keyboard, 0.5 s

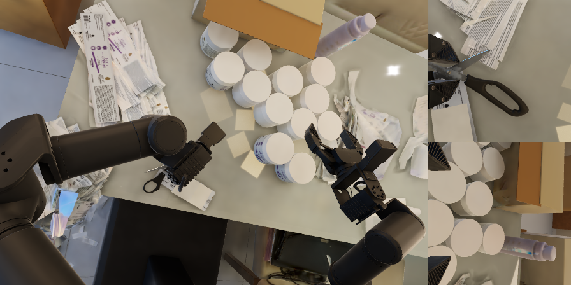R 542 655 112, 8 59 80, 100 1 -10, 108. L 129 820 4, 0 100 0, 70 0 -72, 26. Camera 866, 30 95 8, 95 -30 0

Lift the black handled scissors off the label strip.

L> d19 w12 x26
